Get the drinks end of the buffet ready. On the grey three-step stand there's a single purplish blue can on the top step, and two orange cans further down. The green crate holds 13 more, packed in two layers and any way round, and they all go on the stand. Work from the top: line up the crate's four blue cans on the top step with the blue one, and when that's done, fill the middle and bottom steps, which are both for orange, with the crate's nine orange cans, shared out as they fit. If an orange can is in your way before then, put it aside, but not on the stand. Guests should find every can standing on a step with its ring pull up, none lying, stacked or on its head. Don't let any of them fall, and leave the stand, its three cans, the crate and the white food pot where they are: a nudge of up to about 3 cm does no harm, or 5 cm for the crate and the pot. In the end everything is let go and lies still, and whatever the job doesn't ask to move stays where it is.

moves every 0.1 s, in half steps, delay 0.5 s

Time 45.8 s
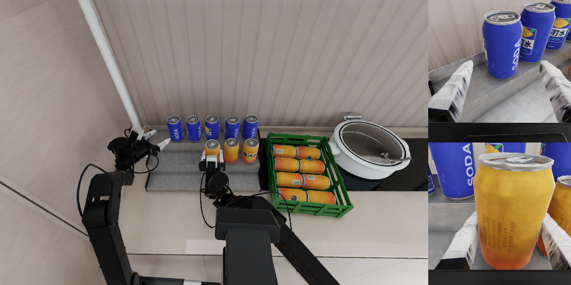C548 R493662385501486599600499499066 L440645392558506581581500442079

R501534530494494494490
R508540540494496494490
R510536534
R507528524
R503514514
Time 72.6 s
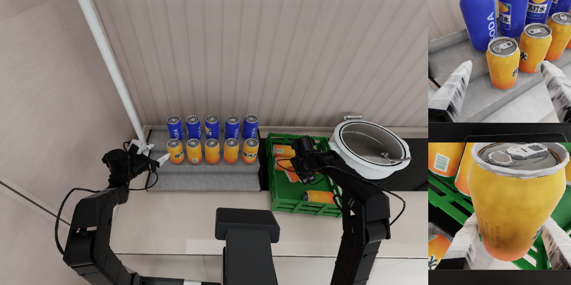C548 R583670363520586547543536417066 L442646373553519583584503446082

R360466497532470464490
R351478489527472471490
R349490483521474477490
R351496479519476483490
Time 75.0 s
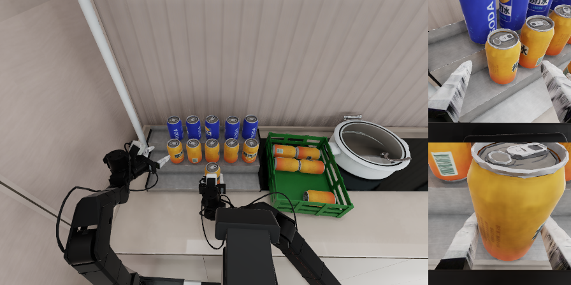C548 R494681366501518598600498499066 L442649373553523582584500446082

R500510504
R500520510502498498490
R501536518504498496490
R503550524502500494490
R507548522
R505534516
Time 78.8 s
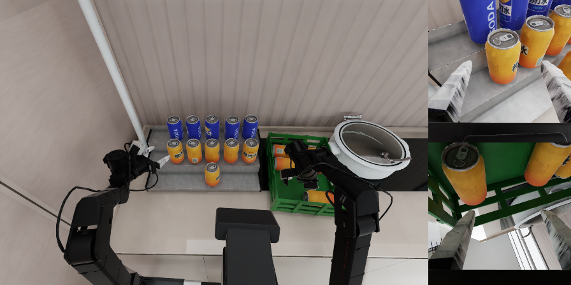C548 R599672353552582522505472596081 L442649373553523582584500446082

R503514488490502500500
R505512488490502500500
R505512486490502498500
R505512486490502498500
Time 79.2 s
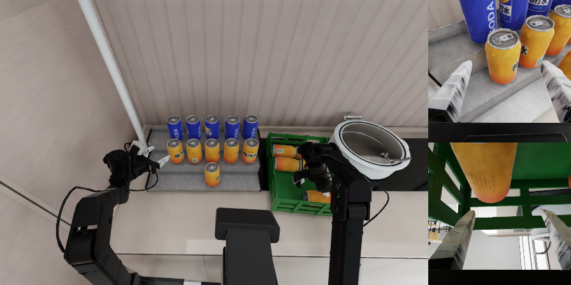C548 R612682349552585497510497599081 L442649373553523582584500446082

R504510490492500500500
R502508494
R502504496
hold
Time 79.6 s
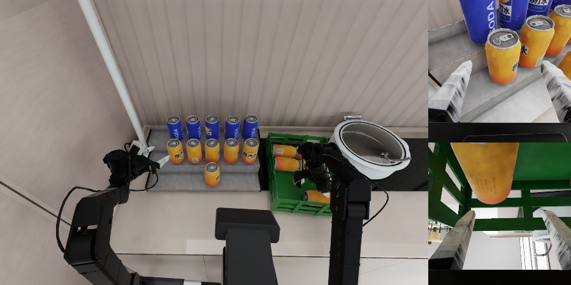C548 R612682349552585496510498599081 L442649373553523582584500446082

hold
hold
hold
R502522494488498503496
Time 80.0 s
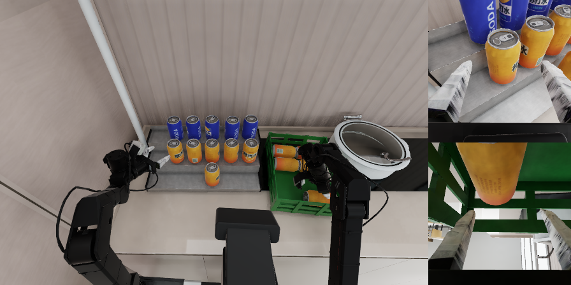C548 R613683347552585493511501599081 L442649373553523582584500446082

R501542488478496505500
R503566482470498505500
R503576478468498506500
R501564482474498505500
R499546488484500503500
R500520496494500500460
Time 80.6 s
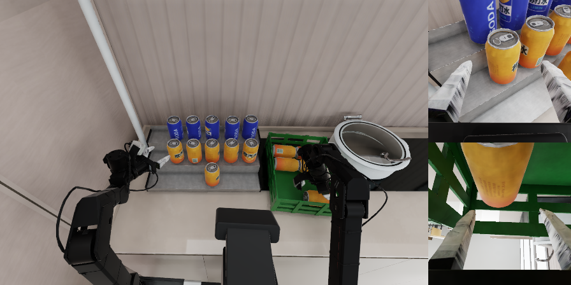C548 R613685346551585489510506599079 L442649373553523582584500446082

R500504500500500500460
R500500502502500500460
R500500502502500500460
R500500502502500500460
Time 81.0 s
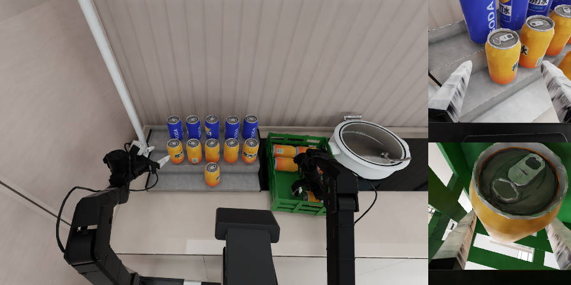C548 R613698342548584474508526596078 L442649373553523582584500446082

hold
hold
R494478506504500500490
R489454511508500500490
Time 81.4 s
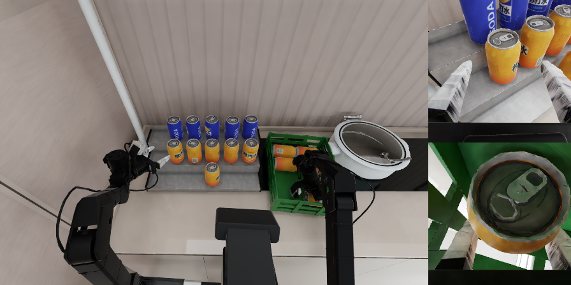C548 R613700342548583472508528596066 L442649373553523582584500446082

R475428519522502499490
R463412530534504496490
R438406547558510499490
R423412562576514504490
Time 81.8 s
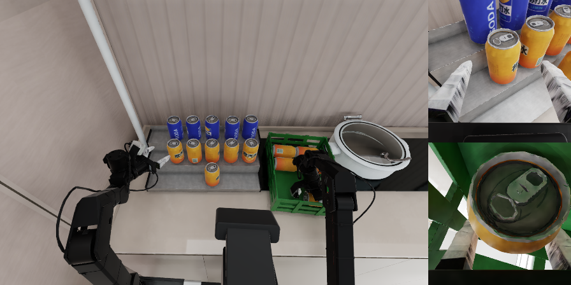C548 R613700342548583472508528596066 L442649373553523582584500446082

R411412564585518512490
R409412557585522518490
R406416549583526524490
R404416543582526530490
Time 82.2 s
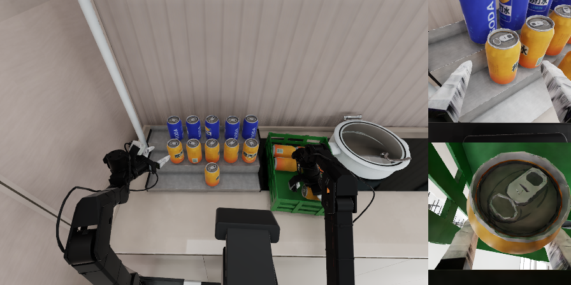C548 R607689346547587483512512598066 L442649373553523582584500446082

R399420533578528538490
R399422527576528544490
R399432517571530553490
R398442511567530561490
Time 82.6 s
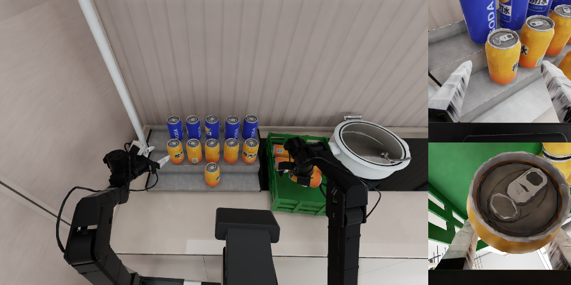C548 R590675359540588526530461587066 L442649373553523582584500446082

R400462503559532565490
R400478497553532569490
R403516491543532568490
R405546487535534568490
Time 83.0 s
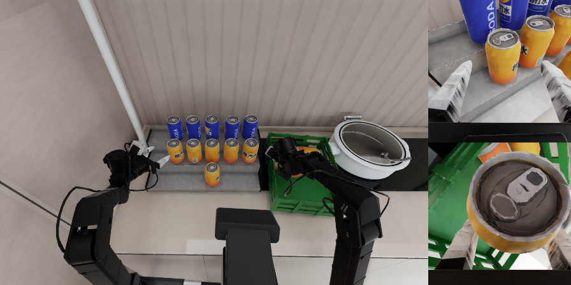C548 R571662366527574561561438549066 L442649373553523582584500446082

R423580488523528553490
R439598489514524537490
R468578498507516522490
R482550505502508510490
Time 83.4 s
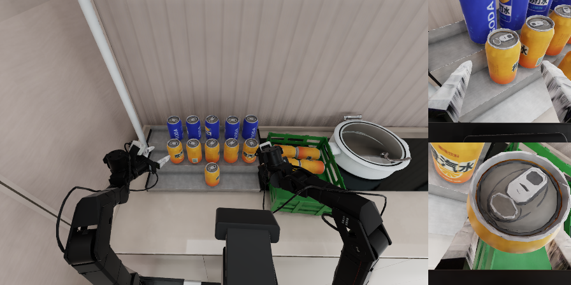C548 R552658367515556581593463508066 L442649373553523582584500446082

R492508508504504508490
R494486506508504506490
R496478506508502506490
R498478506506502504490
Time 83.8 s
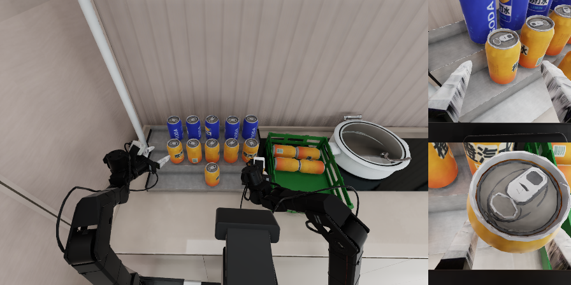C548 R539675365515550585599495485066 L442649373553523582584500446082

R498480504506502504490
R498480504506502504490
R498482504504502504490
R498486502
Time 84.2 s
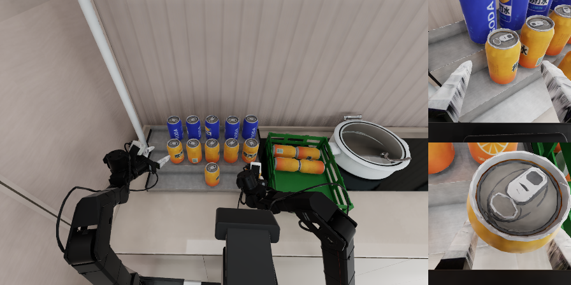C548 R538681365516551585599497484066 L442649373553523582584500446082

R498492500
hold
hold
hold
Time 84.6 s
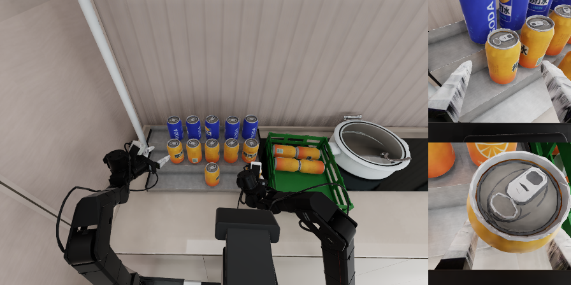C548 R538680365516550585598498483066 L442649373553523582584500446082

hold
R500512508
R501522514500498500490
R499536522
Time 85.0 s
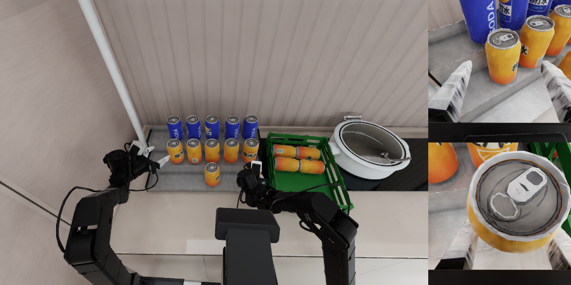C548 R537679365516549586598499483066 L442649373553523582584500446082

R503546524496498496490
R503540520
R503530516
R500510510
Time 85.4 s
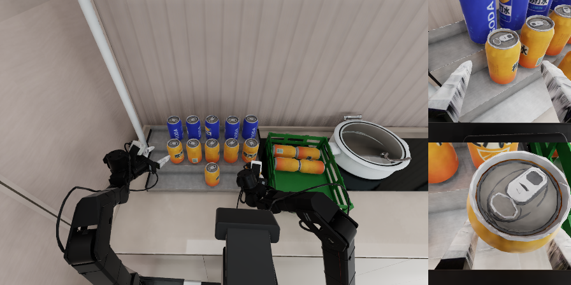C548 R537679366516549586598499483066 L442649373553523582584500446082

R500504506
R500506504500498502517
R500508504500498502517
R499502484500500500514
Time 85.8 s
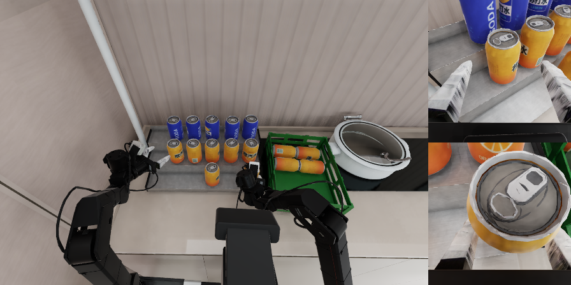C548 R537686369515550585599498484066 L442649373553523582584500446082

R498502462496500496500
R491488436494496494500
R488476418494494494500
R512458423487482479500
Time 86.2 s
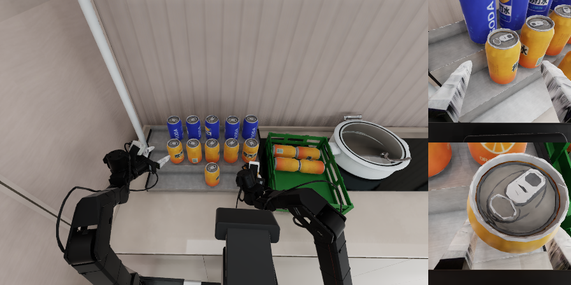C548 R537686371514549586599500484073 L442649373553523582584500446082

R537450436480470463500
R578448466473458443500
R601456487467448430500
R619476514464450426500
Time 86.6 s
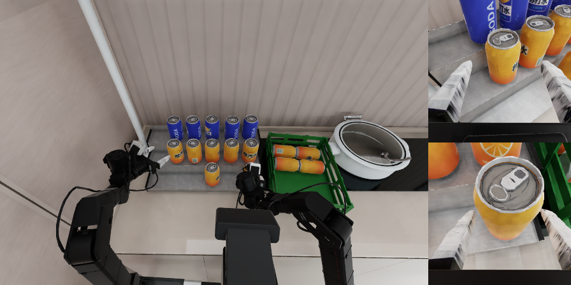C548 R536681364515547587598501483081 L442649373553523582584500446082

R618486530462452428500
R620504544461456432500
R623518552459458438500
R627536560457464446500
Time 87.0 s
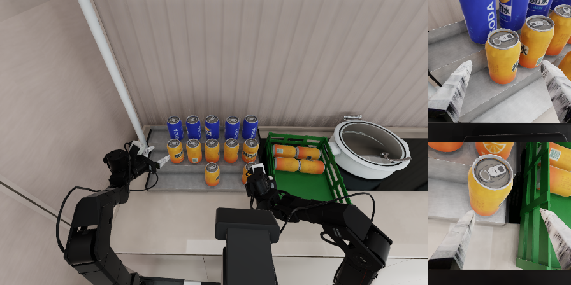C548 R544669354509555583595470509081 L442649373553523582584500446082

R631548560458468454500
R633562558458472464500
R635570553459478472500
R626580546463484480500
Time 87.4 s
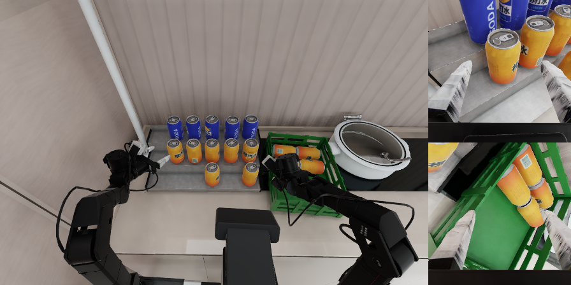C548 R566664360512568573559436550081 L442649373553523582584500446082

R616588540469486485500
R577580526478492493500
R547568516484498499500
R514546503488498501500
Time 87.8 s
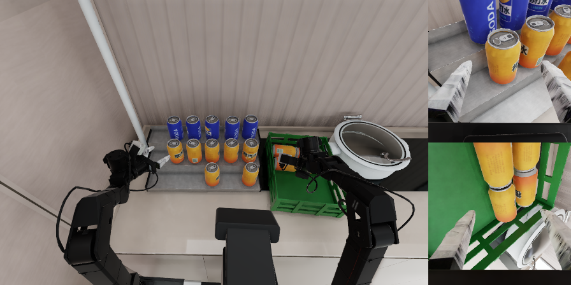C548 R590670372519579558522439576081 L442649373553523582584500446082

R504526498492498502500
R502518492494498502500
R502520492492498502500
R502520492492500502500
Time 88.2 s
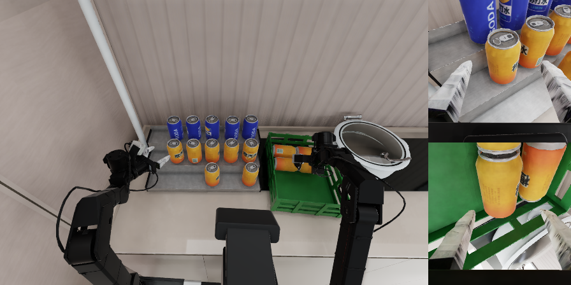C548 R610682380524585547510449586081 L442649373553523582584500446082

R500520492492500502500
R500516494
R500512496
R500506496
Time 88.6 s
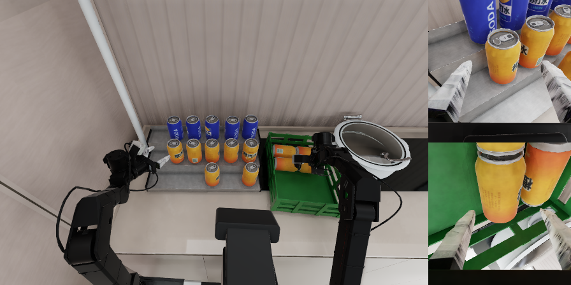C548 R611683381523585547509450586081 L442649373553523582584500446082

hold
hold
hold
R504518508500498500500
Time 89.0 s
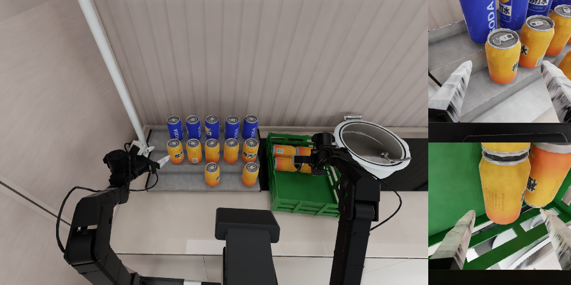C548 R611685380523586545509452587081 L442649373553523582584500446082

R509536518498496500500
R511558527
R510568532
R503550528
R501532522
R501512514502498498460
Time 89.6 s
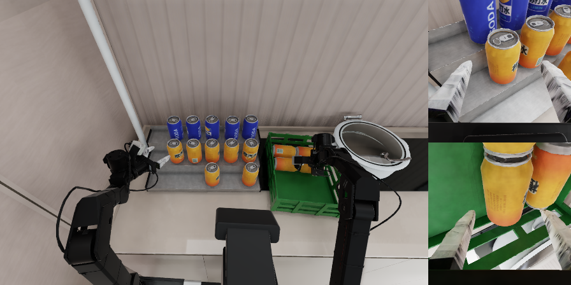C548 R611687381522587544509453588081 L442649373553523582584500446082

R500500508504498498460
R500500502502498500460
R500500500500500500460
R500500502500500500460
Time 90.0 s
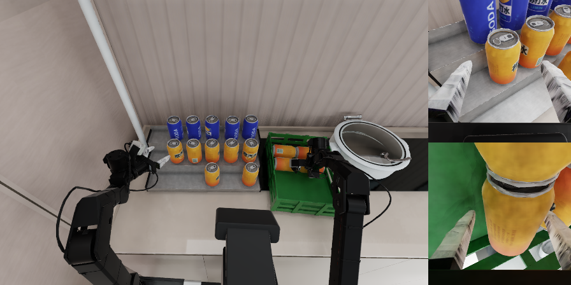C548 R612699385521588542508455589081 L442649373553523582584500446082

R500500502500500500460
hold
hold
R500468498
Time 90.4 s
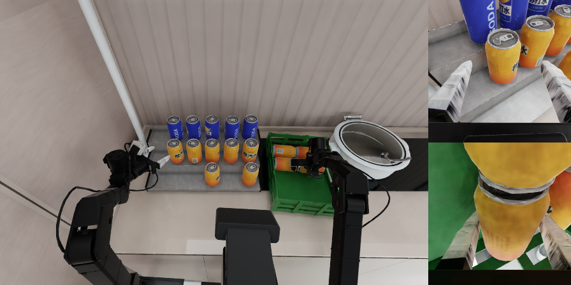C548 R612699387522587544507453588066 L442649373553523582584500446082

R500438494504500500490
R500410492508500498490
R500382500514500497490
R496378500514500499490
R494390498514500499490
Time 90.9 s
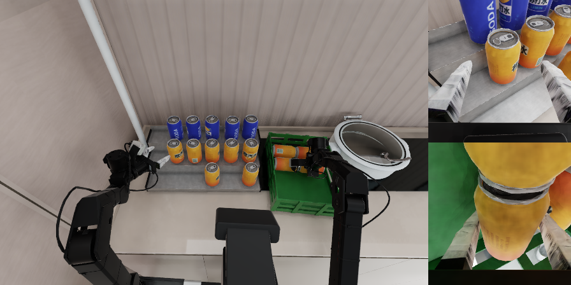C548 R612699386521588543507454589066 L442649373553523582584500446082

R458408494518500499490
R422418492524502501490
R379424486532502506490
R365428479538504508490
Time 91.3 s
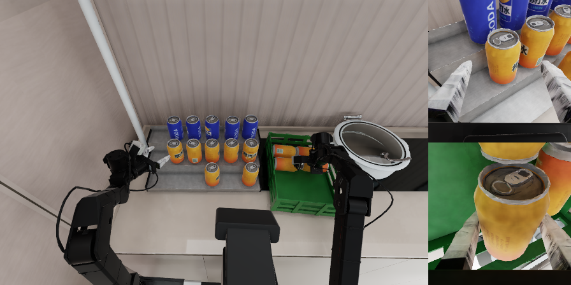C548 R612688383521589541508456590066 L442649373553523582584500446082

R366434464541506512490
R368440456541506516490
R373444448543510524490
R375448444548512530490
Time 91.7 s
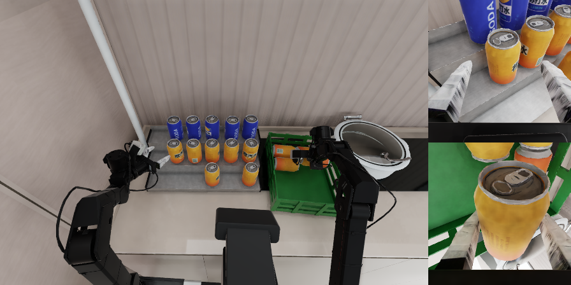C548 R603674381521585549510448585066 L442649373553523582584500446082

R381452438548512538490
R385454432548514544490
R392456427549516552490
R394458425547516560490
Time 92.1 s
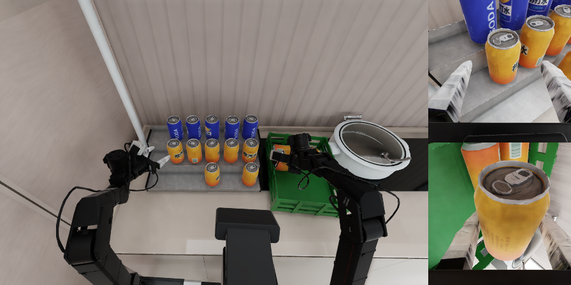C548 R577666375518573566522431569066 L442649373553523582584500446082

R400464429546520572490
R403468433544520578490
R403486449538520582490
R402502463532520585490
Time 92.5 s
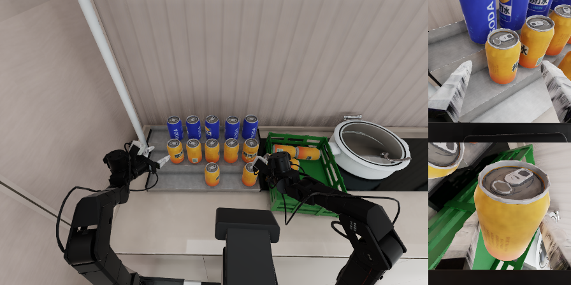C548 R555660363512553584548423542066 L442649373553523582584500446082

R408534498523518571490
R413554528519516559490
R441572561514514539490
R462576578509510526490
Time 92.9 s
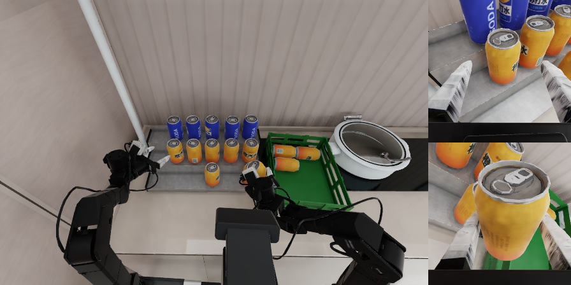C548 R536655351506530595586449511066 L442649373553523582584500446082

R487554569507508516490
R498530550504504510490
R499496526506502510490
R499478512506502510490
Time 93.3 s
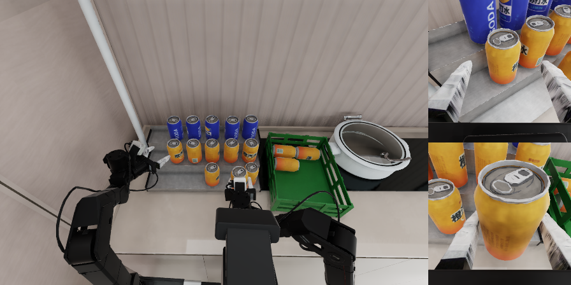C548 R520662350506520598599488496066 L442649373553523582584500446082

R498472504506502508490
R500472502506500508490
R500474502506500508490
R500474502506502508490
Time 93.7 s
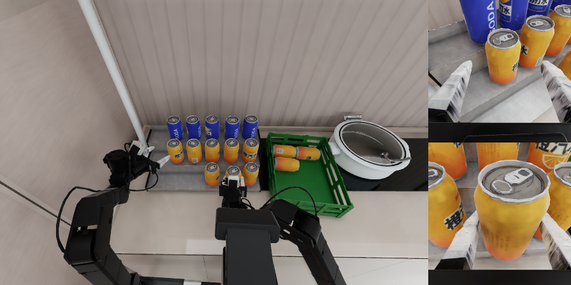C548 R516679362509519598600495492066 L442649373553523582584500446082

R500478502504502506490
R498486500
R500492500
hold
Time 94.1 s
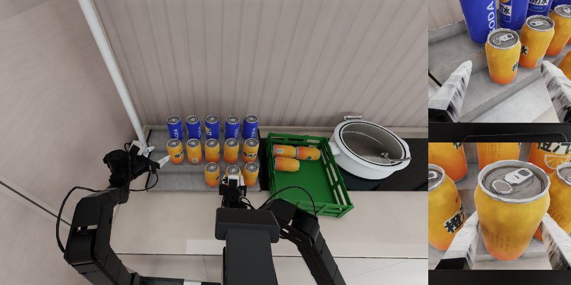C548 R516679363509519598600496491066 L442649373553523582584500446082

hold
hold
R495514512502498498490
R491532526504498496490
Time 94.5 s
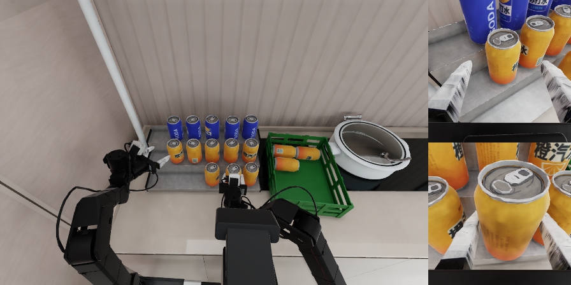C548 R516676363509517598600499491066 L442649373553523582584500446082

R496544532
R504548532
R505524520
R502506510
R500504504500498500514
R500510502500498500511
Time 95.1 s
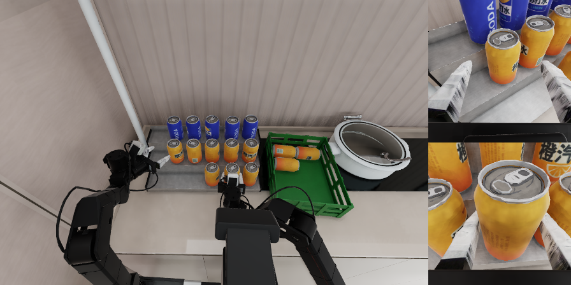C548 R514678366508515599600499492066 L442649373553523582584500446082

R499508482498500500509
R498520462494498494500
R497514434494498494500
R500506416494498496500
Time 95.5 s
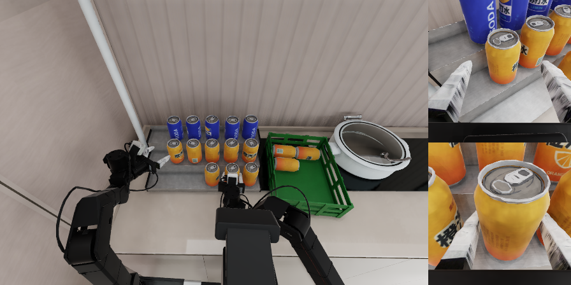C548 R515682369509515598600498491066 L442649373553523582584500446082

R523478433494500506500
R548456458493502516500
R582442498489508531500
R597442523486508539500
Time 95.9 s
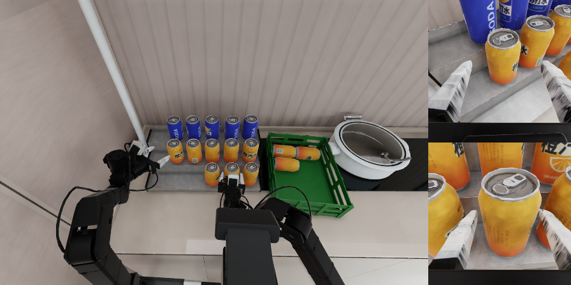C548 R515679365509513599600502491076 L442649373553523582584500446082

R606462547480512541500
R605478557474516543500
R599496561468520544500
R597510561464524544500
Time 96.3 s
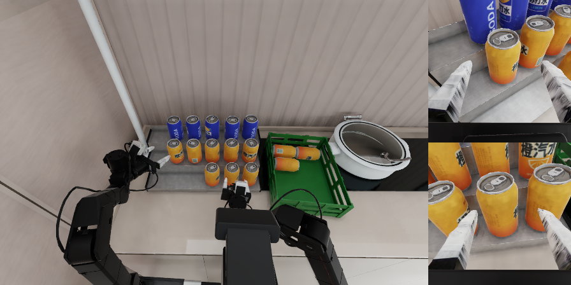C548 R520670354508516598598515490076 L442649373553523582584500446082

R595524555460530544500
R597534551458532544500
R594546545456536544500
R596560541452540544500
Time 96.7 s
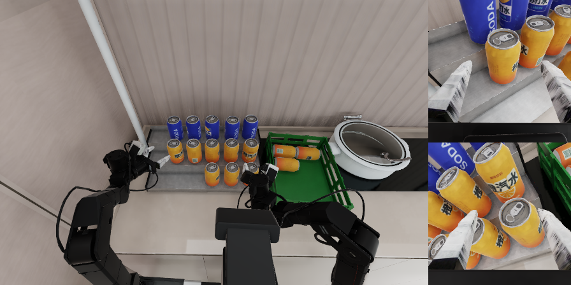C548 R536660361507527596588544481076 L442649373553523582584500446082

R594574533452544544500
R593580527452548544500
R585592522454546538500
R579600520458542534500
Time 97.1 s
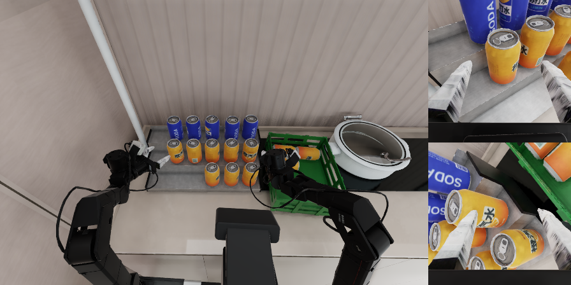C548 R553660372509551586561565455076 L442649373553523582584500446082

R553590515469528522500
R535576512478516509500
R512550499484506505500
R506532494488502501500
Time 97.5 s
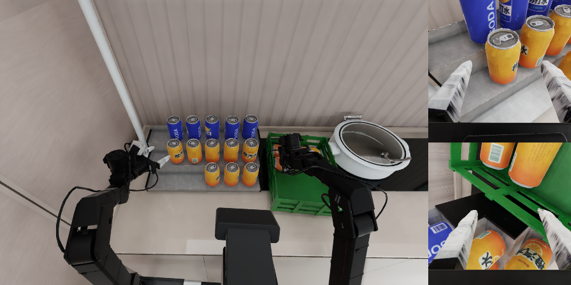C548 R572671380508577563514562423076 L442649373553523582584500446082

R506522490490500500500
R504522490492500500500
R505524488490500500500
R505526488490500498500
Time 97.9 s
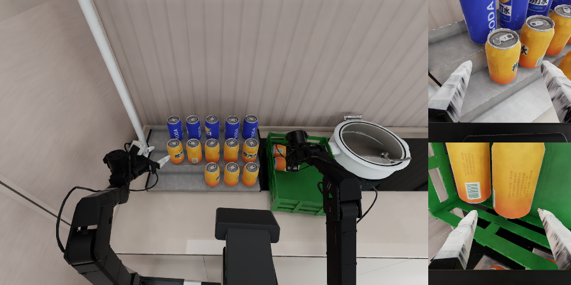C548 R581683385507586550492551414076 L442649373553523582584500446082

R504518490494502498500
R502514494
R500508496
hold
